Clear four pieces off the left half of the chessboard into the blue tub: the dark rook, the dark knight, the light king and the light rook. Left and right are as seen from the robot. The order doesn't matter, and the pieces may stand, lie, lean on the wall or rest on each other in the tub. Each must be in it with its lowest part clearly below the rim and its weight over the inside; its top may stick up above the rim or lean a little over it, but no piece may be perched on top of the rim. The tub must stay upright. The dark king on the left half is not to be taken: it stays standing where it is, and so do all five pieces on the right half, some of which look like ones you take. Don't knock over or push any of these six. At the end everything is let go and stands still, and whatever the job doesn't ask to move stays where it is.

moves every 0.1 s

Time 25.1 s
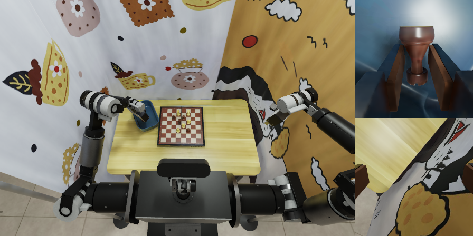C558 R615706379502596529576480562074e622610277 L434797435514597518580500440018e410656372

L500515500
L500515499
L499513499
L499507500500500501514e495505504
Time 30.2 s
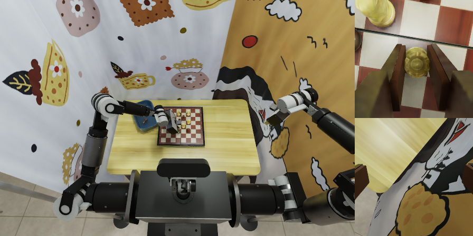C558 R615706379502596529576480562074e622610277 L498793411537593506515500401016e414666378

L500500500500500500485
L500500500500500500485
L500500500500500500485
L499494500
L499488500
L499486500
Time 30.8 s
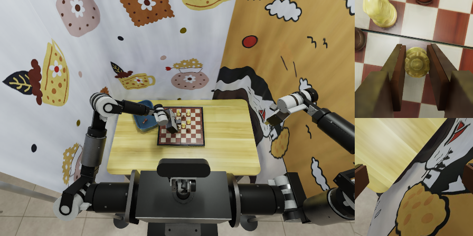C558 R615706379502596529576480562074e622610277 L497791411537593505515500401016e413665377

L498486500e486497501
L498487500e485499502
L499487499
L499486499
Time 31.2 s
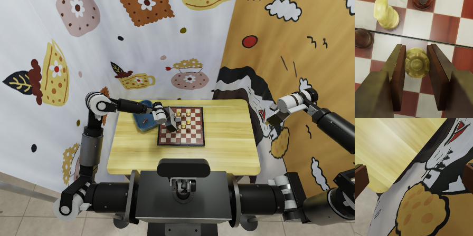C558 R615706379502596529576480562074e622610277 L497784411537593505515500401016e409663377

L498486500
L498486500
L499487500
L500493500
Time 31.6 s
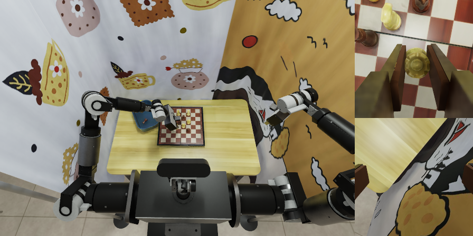C558 R615706379502596529576480562074e622610277 L496779410537593505515500401016e406660376

L500498500
hold
hold
L494502504500499501490e499500500
L478507514499498504490e500498498
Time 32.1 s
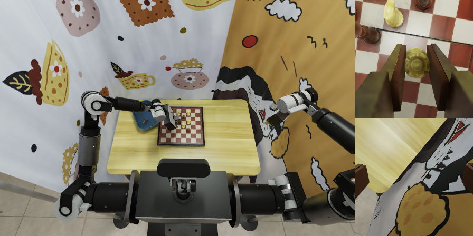C558 R615706379502596529576480562074e622610277 L493780412535593505516500401016e406659376

L458511524498496507490e503494496
L444510531498493508490e504492494
L438506534498493508490e505491493
L438499534498493507490e506491493
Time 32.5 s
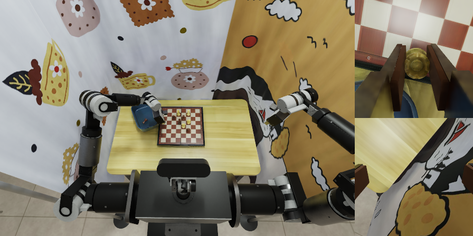C558 R615706379502596529576480562074e622610277 L469783425524597505524499403016e408656373

L443493533499493505490e506491492
L452489529500495502490e506492493
L464488522501496501490e505493494
L480491513501497501490e503495496
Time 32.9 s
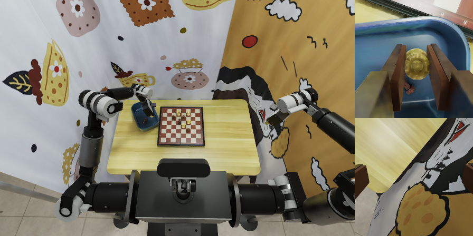C558 R615706379502596529576480562074e622610277 L452779436520598506531500405016e410653371

L493496505e501498499
hold
hold
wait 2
L500506500
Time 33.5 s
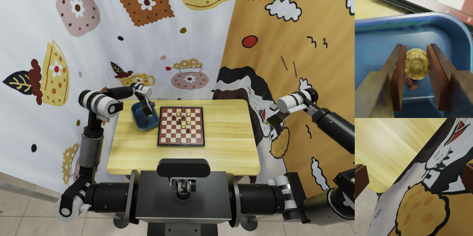C558 R615706379502596529576480562074e622610277 L450779437520598507532500405016e410653371

L500512500
L500514499
L500514499e492509507
L500515500e490510508
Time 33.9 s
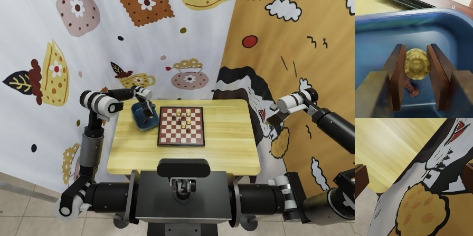C558 R615706379502596529576480562074e622610277 L450785437519598507531500405016e409656373

L500515499
L500512499
L500512500
L500514500
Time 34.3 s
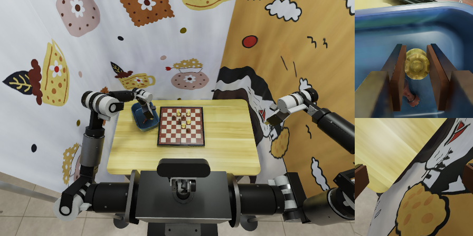C558 R615706379502596529576480562074e622610277 L450790437520598507531500405016e408660375

L500514499e493510507
L500514499e491511507
L500514499
L500515499
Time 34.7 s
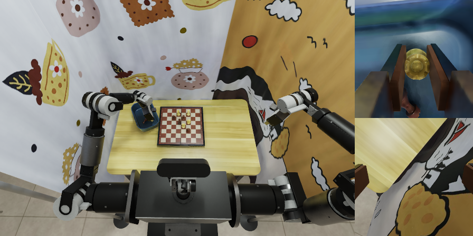C558 R615706379502596529576480562074e622610277 L450796437520598507531500405016e407664378

L500513500
L500506500500500500514
L500501500500500500512
hold
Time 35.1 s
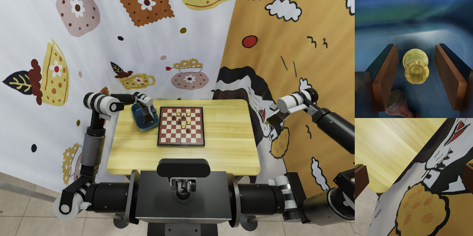C558 R615706379502596529576480562074e622610277 L450798437520598507531500405029e407666379

hold
hold
hold
L500494500500500500509
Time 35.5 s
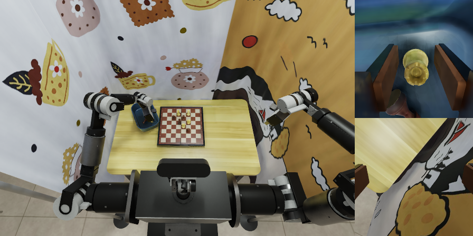C558 R615706379502596529576480562074e622610277 L450798437520598507531500405028e407666379

L500488500500500500509
L500486500e489493498
L500486500e487494499
L500487500
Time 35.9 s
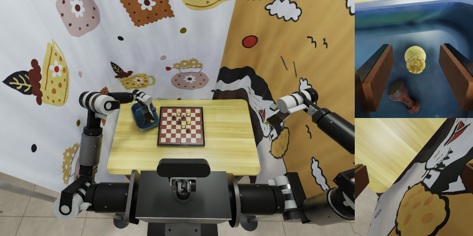C558 R615706379502596529576480562074e622610277 L450792437519598507531500405036e404662377

L500487500
L500486500
L500486500
L500486500
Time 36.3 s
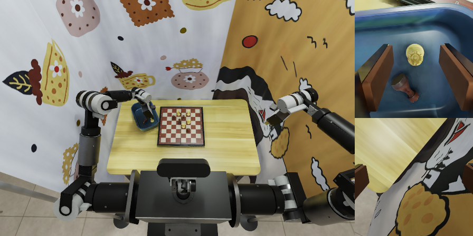C558 R615706379502596529576480562074e622610277 L450787437519598507531500405036e402659376

L500487501
L500493501e493498500
L501498500e494501501
hold
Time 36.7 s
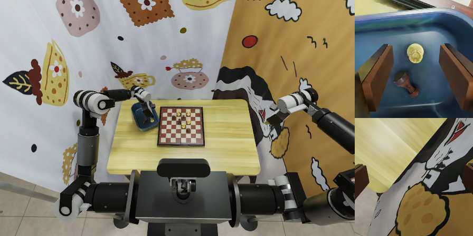C558 R615706379502596529576480562074e622610277 L450784437520598507531500405036e401658376

hold
hold
L511500502500503499500e502505503
L538501505500510495500e511515508
L567502505501518491500e520527512
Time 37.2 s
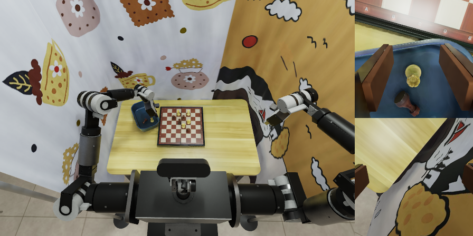C558 R615706379502596529576480562074e622610277 L462784438525597505520499402036e404663378

L580502502502521490500e524533513
L573501498502519490500e522531511
L548500497501513493500e515521507
L519500498500505497500e506509503
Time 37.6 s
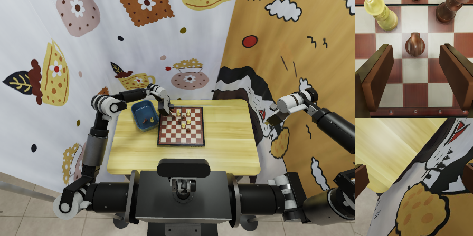C558 R615706379502596529576480562074e622610277 L487784438537593499497500400036e411673381

L504500499
hold
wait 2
L501506500
L502512501
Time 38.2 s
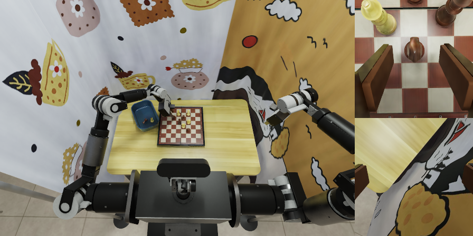C558 R615706379502596529576480562074e622610277 L488786438538593499497500400036e412674382

L502514500
L503514500
L503514500e496515506
L503514500e494516506
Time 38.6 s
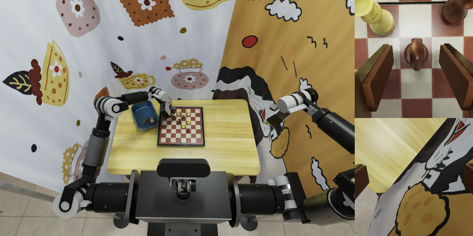C558 R615706379502596529576480562074e622610277 L489791438537593499497500400036e412679383

L503514500
L502510500
L500504499500500500464
L500501500500500500464
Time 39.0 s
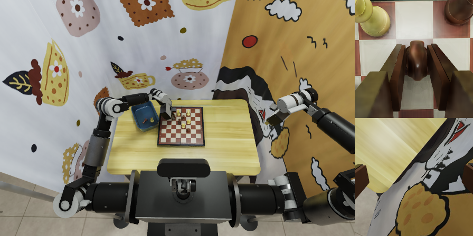C558 R615706379502596529576480562074e622610277 L490795438538593499497500400016e412682384

L500500500500499500485
L500500500500499500485
L500500500500500500485
L499494500
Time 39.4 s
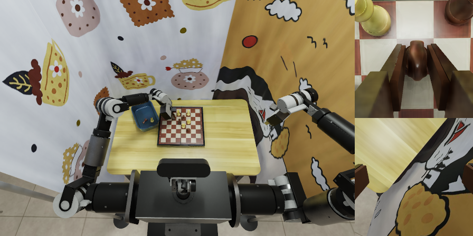C558 R615706379502596529576480562074e622610277 L489795438538593499497500400016e412682384

L498488500
L498485500e490496501
L498486500e489497501
L499487501
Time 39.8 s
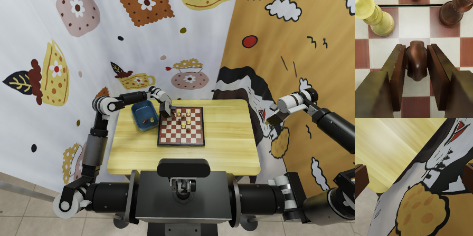C558 R615706379502596529576480562074e622610277 L489789438538593499497500400016e408679384

L499487501
L498486500
L498486500
L498486500e492496500
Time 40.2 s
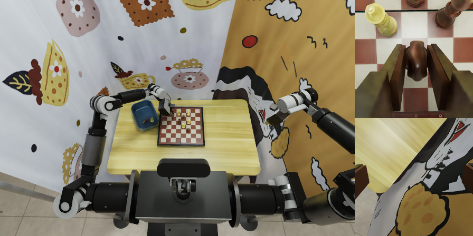C558 R615706379502596529576480562074e622610277 L488783438537593499497500400016e407676383

L499486500e492498500
L500492501
hold
hold
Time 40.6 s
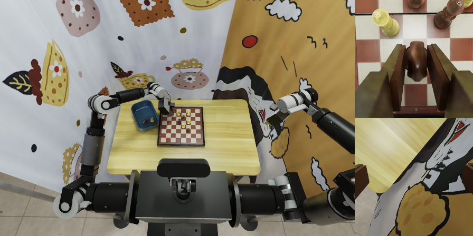C558 R615706379502596529576480562074e622610277 L488780438538593499497500400016e405675383

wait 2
L494502500499498501490e501498499
L478507503497493503490e502492497
L457511507496487506490e503484493
L439510511496482508490e504478490
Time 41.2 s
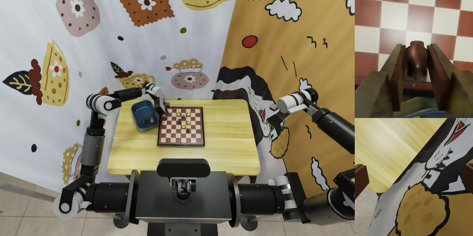C558 R615706379502596529576480562074e622610277 L474784440532595500512496401016e406671381

L427504515497477508490e505474487
L420497518498474508490e506472485
L419489519500473507490e507474484
L427484517502474505490e507477485
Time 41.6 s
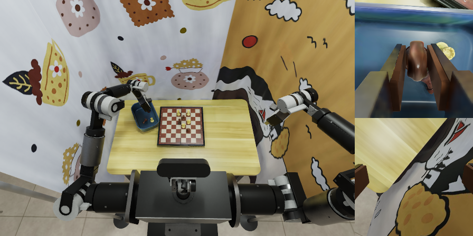C558 R615706379502596529576480562074e622610277 L441782448520598508549497413016e408660375

L442483513502479504490e506482487
L465487508502488502490e503490493
L487495503501496500490e501496497
L498499501
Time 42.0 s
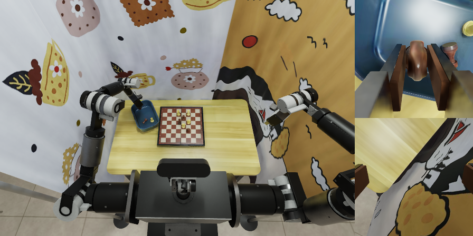C558 R615706379502596529576480562074e622610277 L429778451517598513562500422016e409656372

hold
hold
hold
L500506500
L500512500
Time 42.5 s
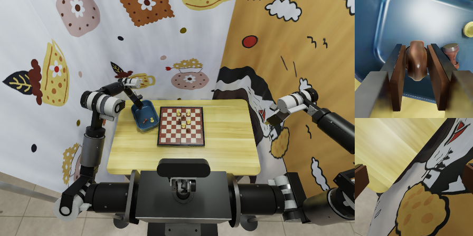C558 R615706379502596529576480562074e622610277 L429779451517598513562500422016e409657373

L499514499
L499514499
L500514499e491507506
L500514500e490508506
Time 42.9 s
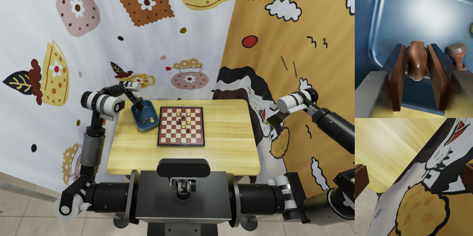C558 R615706379502596529576480562074e622610277 L428784451516598513562500422016e408659375

L500514500
L500511499
L500511499
L500513500
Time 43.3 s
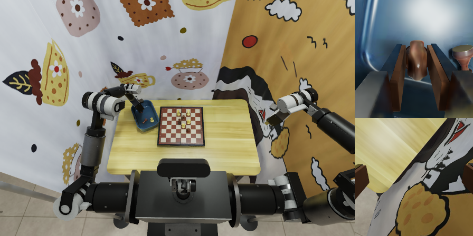C558 R615706379502596529576480562074e622610277 L429790451517598513562500422016e407662376

L500514500e492509506
L500514500e490509506
L500514499
L500514499
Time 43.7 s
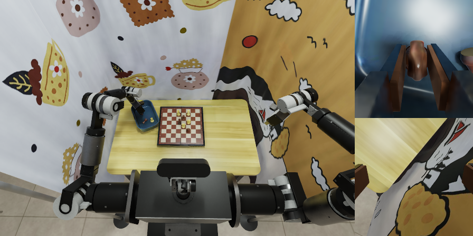C558 R615706379502596529576480562074e622610277 L429796451517598513562500422016e405666379

L500514499
L500511500
L500505500500500500514
L500501500500500500512e495501501
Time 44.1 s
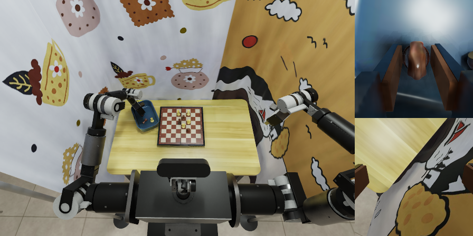C558 R615706379502596529576480562074e622610277 L429800451517598513562500422026e405669380

L500500500500500500505e495500501
hold
hold
hold
